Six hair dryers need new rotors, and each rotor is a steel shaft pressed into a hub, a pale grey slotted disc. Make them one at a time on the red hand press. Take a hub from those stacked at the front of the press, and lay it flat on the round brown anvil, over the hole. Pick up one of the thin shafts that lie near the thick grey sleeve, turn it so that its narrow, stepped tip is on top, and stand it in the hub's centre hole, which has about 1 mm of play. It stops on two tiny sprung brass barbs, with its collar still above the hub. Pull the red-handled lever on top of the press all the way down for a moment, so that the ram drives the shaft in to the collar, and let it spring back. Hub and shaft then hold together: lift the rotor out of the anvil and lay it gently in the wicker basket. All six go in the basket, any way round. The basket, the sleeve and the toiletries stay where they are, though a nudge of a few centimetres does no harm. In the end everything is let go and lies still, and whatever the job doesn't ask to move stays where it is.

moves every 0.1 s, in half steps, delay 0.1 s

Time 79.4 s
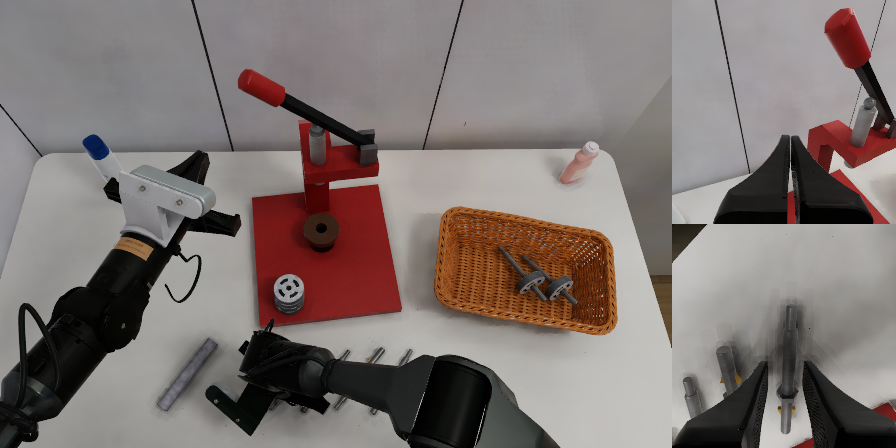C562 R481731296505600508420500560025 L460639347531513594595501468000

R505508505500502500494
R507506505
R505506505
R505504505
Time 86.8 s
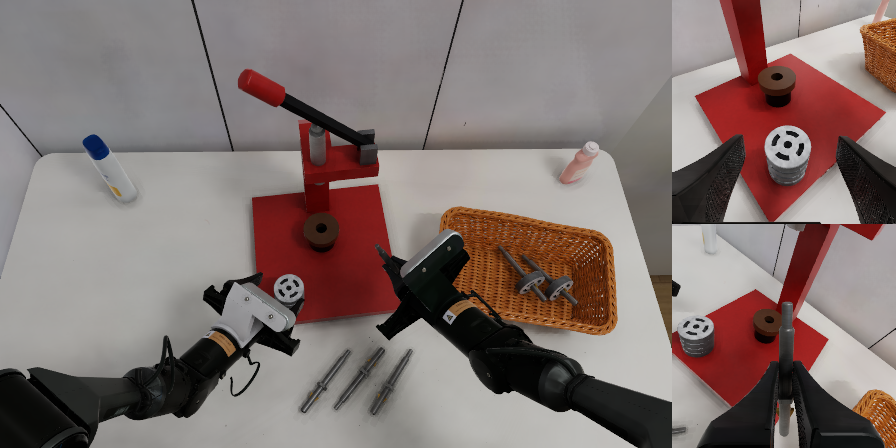C562 R522688332451546574573476564010 L480704328548546575584500446073

R496502509501500504490 L518526537500500502500
R494502509503500506490 L519526545
R494504511 L513524536
R494504511503500506490 L507520525
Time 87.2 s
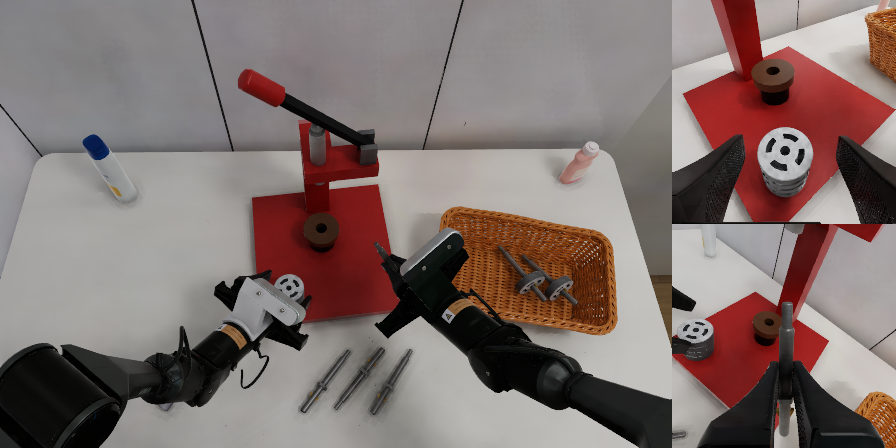C562 R521688333450544574574477564010 L483710331548547574584501445073

R494504509 L503516516
R492504512501500506490 L500514512
R492504512 L500506510504498499488
R492504512503500506490 L500498510504498497488
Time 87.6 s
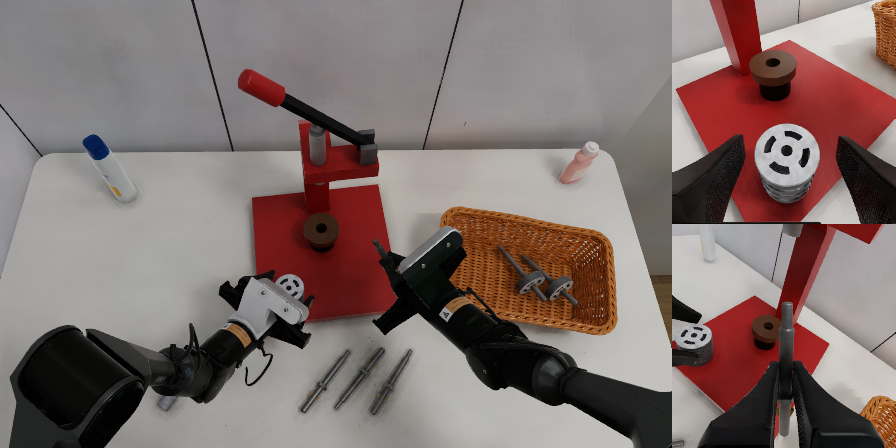C562 R520688334449543575574478563010 L483714333548548574584501445071

R493504514503500506490 L498494511502498498460
R491504516504500507490 L498494511502498500460
R489504516504500507490 L498494509502498500460
R489504516504498509490 L498494509502498500460
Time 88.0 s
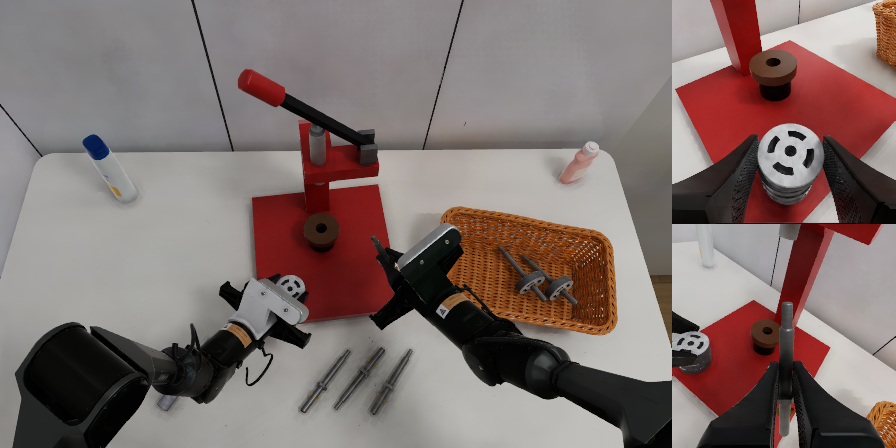C562 R519688336448541575575480562010 L483714333548547574584501445049

R489504516504498509490 L500472512502498500460
R489504516504500509490 L503450516
R489502514504500507490 L516448540
R491502514504500507490 L527454564504494499490
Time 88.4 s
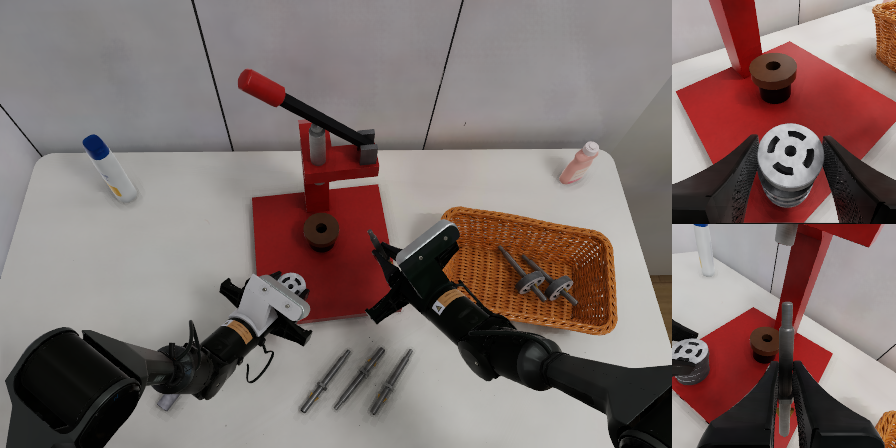C562 R518689338447537576576482562010 L484712334548548574584501445049

R493502514502500508490 L531466573504494499490
R492504512501500506490 L532480577504494499490
R492504512503498506490 L532494577
R490504512503498506490 L532500581
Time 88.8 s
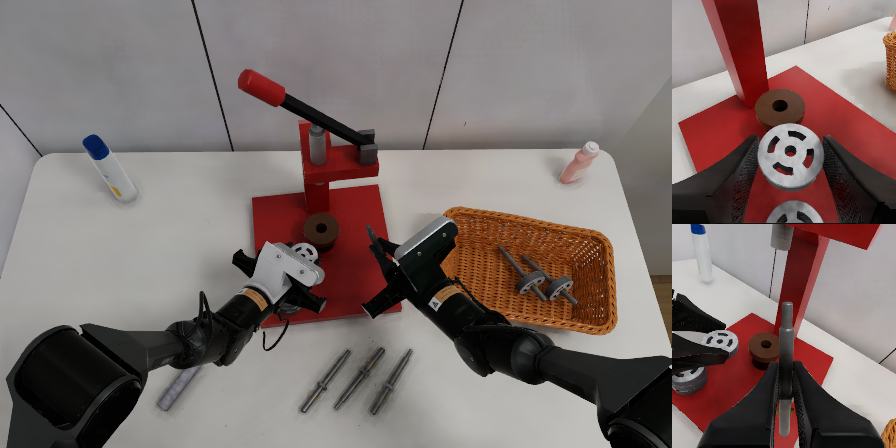C562 R517689340446535577577484561010 L490707346546546576585501448049

R491504514504498507490 L535498583
R489502514504500509490 L537498582
R492502510504500507490 L525496556
R490504510502500508490 L515500534
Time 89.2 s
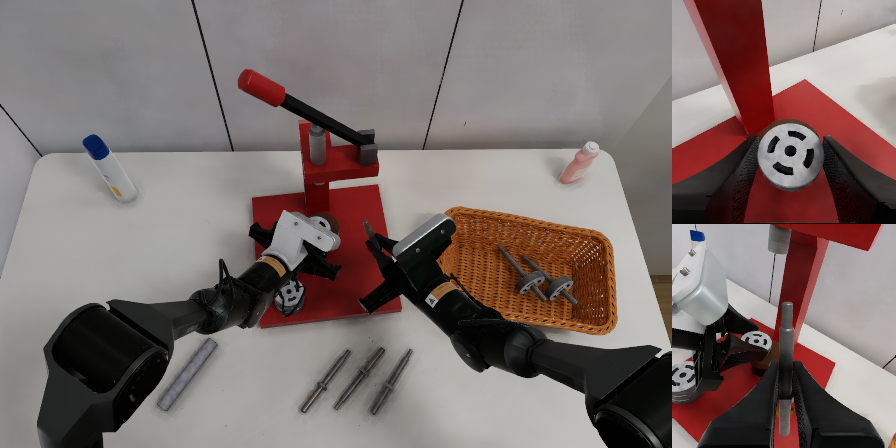C562 R515689342445532577578486561010 L494709360544547577586501450049

R491504514502500508490 L510502518
R489504516502500510490 L507502513
R489504516504500509490 L506502509504500497490
R489504516504498509490 L503500506
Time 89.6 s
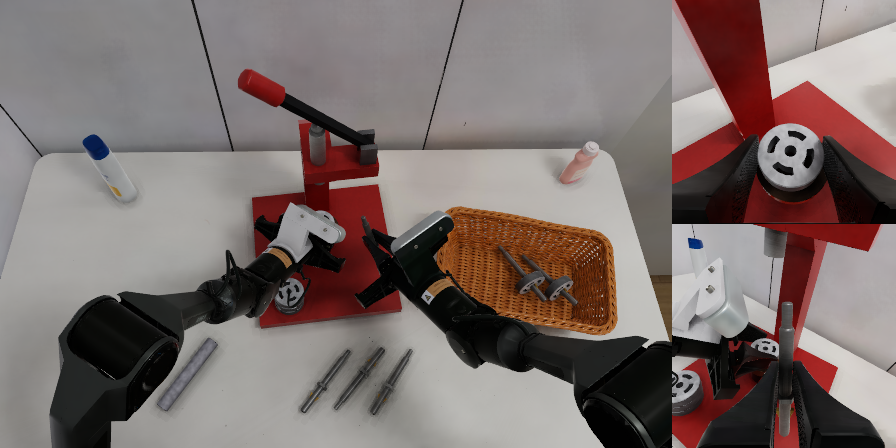C562 R514689345445529578579488560010 L496711362544548576586501449049

R489504516504498509490 L503498506
R489504516504498509490 L503494506
R487502515504500509490 L503492504
R487502515504500509490 L503492504502500498519
